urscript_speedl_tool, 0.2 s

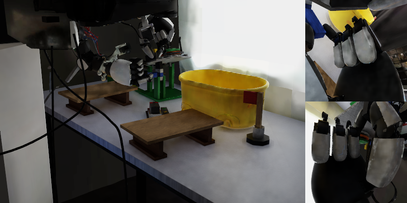R 7 246 1319, -22 97 3, -82 -17 -55, 9, tips 34 92 72, 35 57 76, 22 77 10, 38 76 -3, 52 74 -17. L -15 327 1363, 72 54 44, 52 0 -85, 16, tips 33 -89 72, 34 -46 74, 21 -71 12, 36 -70 -1, 51 -70 -13. Camera 438, 0 30 95, 100 0 0

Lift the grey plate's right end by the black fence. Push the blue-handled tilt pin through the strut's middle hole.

speedl(in_tool([-0.005, -0.001, -0.010, 0.05, -0.03, -0.06]), a=5) # right
rq_move(255) # right
set_thumb([0.000, 0.000, 0.000]) # right
set_index([0.000, 0.000, 0.000]) # right
set_middle([0.000, 0.000, 0.000]) # right
set_ring([0.000, 0.000, 0.000]) # right
set_little([0.000, 0.000, 0.000]) # right
speedl(in_tool([-0.009, -0.002, -0.011, 0.03, -0.04, 0.00]), a=5) # left
rq_move(255) # left
set_thumb([0.000, 0.000, 0.000]) # left
set_index([0.000, 0.000, 0.000]) # left
set_middle([0.000, 0.000, 0.000]) # left
set_ring([0.000, 0.000, 0.000]) # left
set_little([0.000, 0.000, 0.000]) # left
